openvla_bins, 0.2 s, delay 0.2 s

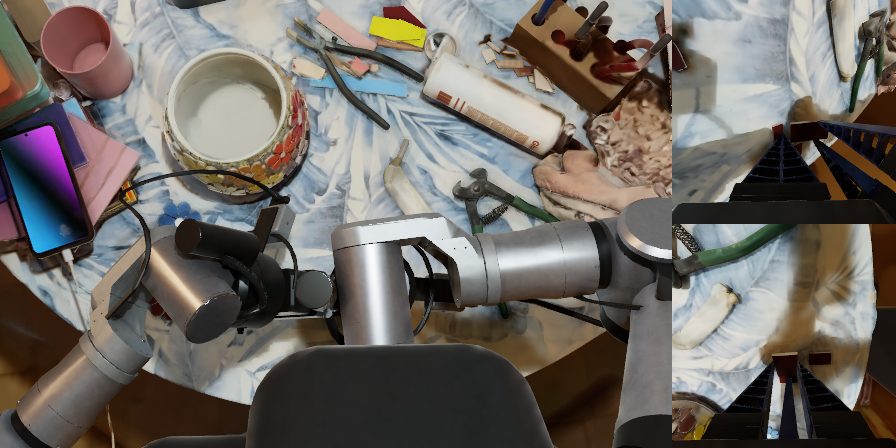R 47 97 1063, 12 13 98, -2 99 -13, 33. L -6 103 1088, 55 11 83, 84 -11 -54, 0. Camera 1107, 0 -16 -99

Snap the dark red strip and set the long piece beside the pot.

129 117 127 127 125 130 0 126 128 121 128 128 128 32
